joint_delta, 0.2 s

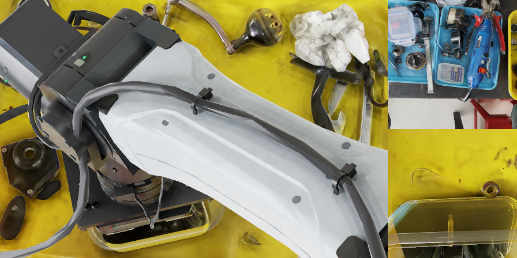R joints 50 128 98 -62 0 35, 267 11 16, -2 -2 -100, 27 -96 1, 19. L joints 12 78 99 -85 6 12, 276 351 304, 46 -2 -89, -2 -100 1, 98. Camera 55 -42 764, 35 2 -94, 4 -100 -1

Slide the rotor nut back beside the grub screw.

R500481580404499500501 L500500500500500500501
